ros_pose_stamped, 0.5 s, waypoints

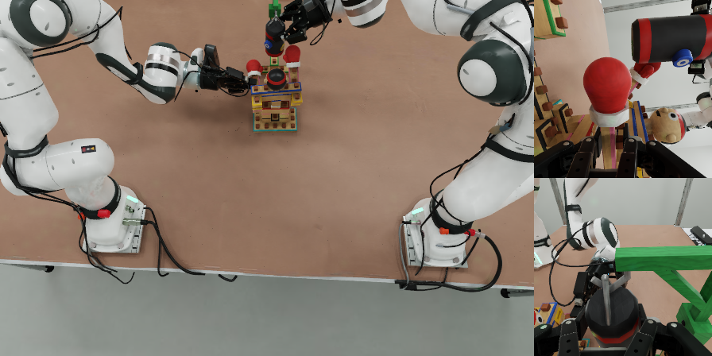R 497 12 297, -5 86 -50, 100 7 1, 61. L 395 81 163, -10 -99 -3, -13 -2 99, 27. Camera -307 -3 1138, 36 2 -93, 5 -100 -1
right_pose: {position: {x: 0.4969, y: 0.0124, z: 0.2967}, orientation: {x: -0.591, y: -0.635, z: -0.343, w: 0.361}}
right_gripper: {position: 0.0614}
left_pose: {position: {x: 0.3951, y: 0.0814, z: 0.1629}, orientation: {x: 0.714, y: -0.080, z: 0.008, w: 0.695}}
left_gripper: {position: 0.0271}

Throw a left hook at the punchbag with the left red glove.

right_pose: {position: {x: 0.4975, y: 0.0126, z: 0.2960}, orientation: {x: -0.588, y: -0.634, z: -0.346, w: 0.364}}
right_gripper: {position: 0.0210}
left_pose: {position: {x: 0.3987, y: 0.0827, z: 0.1857}, orientation: {x: 0.717, y: -0.242, z: 0.170, w: 0.631}}
left_gripper: {position: 0.0003}
